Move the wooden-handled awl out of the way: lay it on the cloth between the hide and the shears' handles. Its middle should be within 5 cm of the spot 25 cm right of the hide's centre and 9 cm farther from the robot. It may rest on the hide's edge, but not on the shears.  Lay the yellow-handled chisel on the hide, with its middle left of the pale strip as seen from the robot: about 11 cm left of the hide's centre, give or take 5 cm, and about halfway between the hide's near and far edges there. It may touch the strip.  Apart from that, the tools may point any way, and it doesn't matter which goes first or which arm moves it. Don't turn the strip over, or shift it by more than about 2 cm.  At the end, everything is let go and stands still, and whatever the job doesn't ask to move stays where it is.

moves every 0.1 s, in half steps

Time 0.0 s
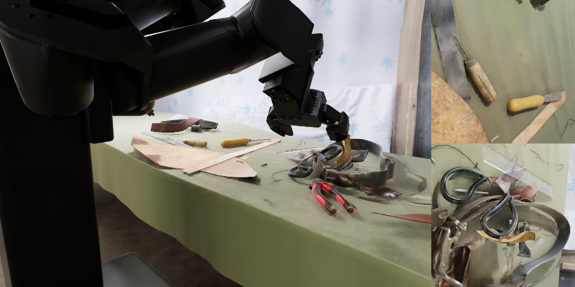C513 R553536420541558570586501449082e455497334 L441539537572561535544499410082e352499448

L517508514500516506494
L535518528500530513494
L542518537502540514489
L541518536502544514491e474484661
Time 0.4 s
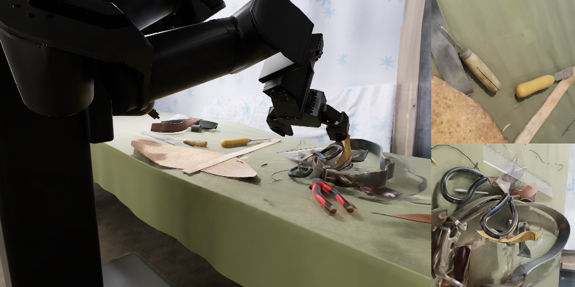C513 R553536420541558570586501449082e455497334 L447543542572567518524501403074e348500470

L535518535503544516489e484470658
L534518531501544517493
L534518531501542517491
L534518534501542517493
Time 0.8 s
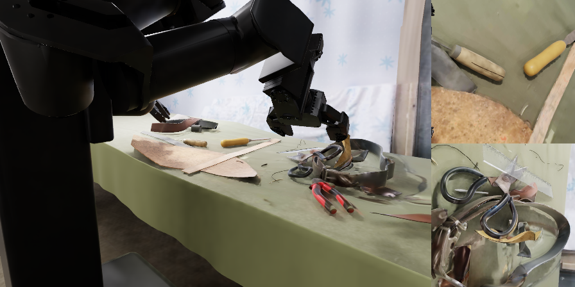C513 R553536420541558570586501449082e455497334 L454546548566575497492502400064e348492499

L534520534501544517490
L537520537501544517492
L537520537502538514489
L534520537502534514492
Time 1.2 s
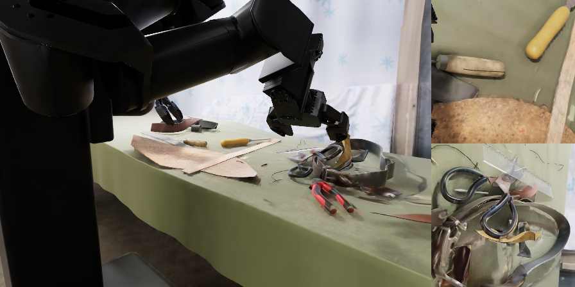C513 R553536420541558570586501449082e455497334 L462550554555581479463501407053e357480523

L518514521501518510495
L500504513501504504500
hold
hold
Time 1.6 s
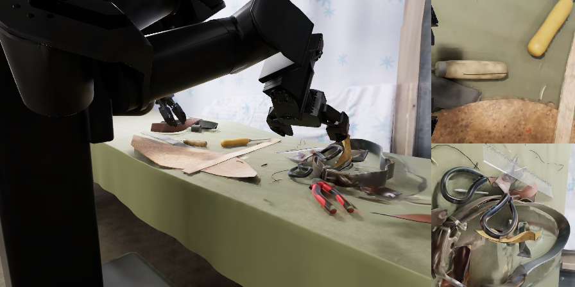C513 R553536420541558570586501449082e455497334 L463551556551583477459500409050e362473530

hold
hold
L525512492
L547524481
L530518485
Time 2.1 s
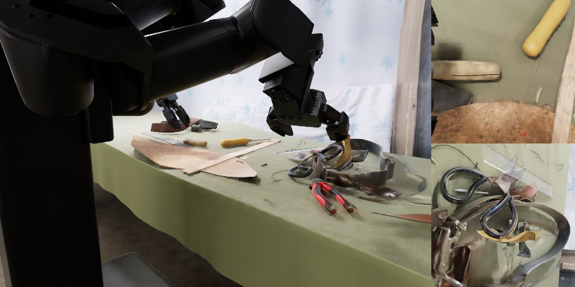C513 R553536420541558570586501449082e455497334 L468554554551583477459499409050e365473533

L544524481
L560534475502502499500
L558540469
L541536483
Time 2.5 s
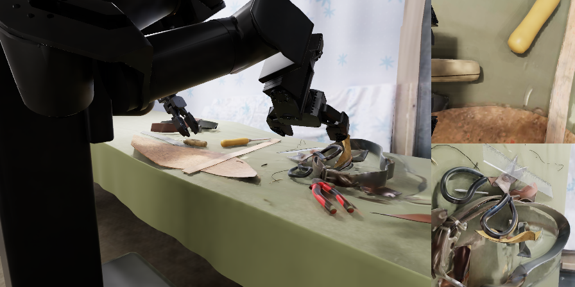C513 R553536420541558570586501449082e455497334 L477561551551583477458500409050e371487532

L520534493
L513528491
L509520495
L507516496
